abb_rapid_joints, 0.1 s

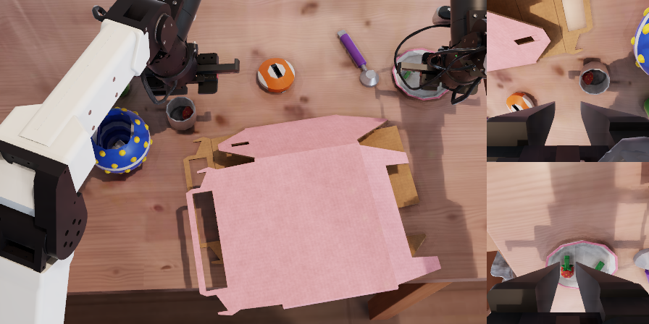R joints -2 126 93 -38 4 7, 487 -326 34, 31 -6 -95, 16 99 -1, 19. L joints -25 129 117 -62 6 -19, 451 83 103, 17 -20 -96, 10 98 -19, 31. Camera -2 29 885, 39 -2 -92, -4 -100 0
T_ROB_R: MoveAbsJ [-2.3,126.2,93.1,-38.2,4.1,6.6], vmax, fine, tool0;
T_ROB_R: g_MoveTo 18.8;
T_ROB_L: MoveAbsJ [-24.6,128.6,116.7,-62.5,5.9,-19.2], vmax, fine, tool0;
T_ROB_L: g_MoveTo 30.8;

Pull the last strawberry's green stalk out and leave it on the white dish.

T_ROB_R: MoveAbsJ [-2.5,128.3,93.3,-36.0,4.0,6.3], vmax, fine, tool0;
T_ROB_R: g_MoveTo 20.3;
T_ROB_L: MoveAbsJ [-23.4,126.0,115.6,-59.9,17.1,-22.1], vmax, fine, tool0;
T_ROB_L: g_MoveTo 35.7;
